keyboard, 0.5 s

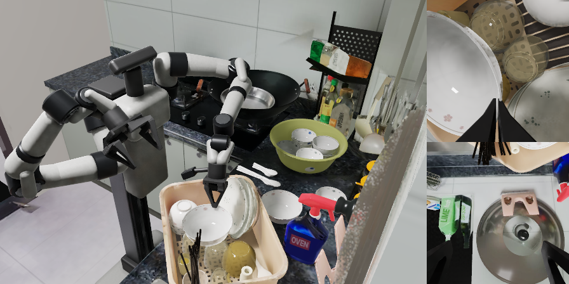R -167 508 685, 65 63 -43, 57 -2 82, 89. L 5 774 787, -6 92 -38, 21 39 90, 2. Base. Camera 955, 0 56 83, 100 0 0

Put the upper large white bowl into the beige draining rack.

L> d11 f23 s7 j2 x2
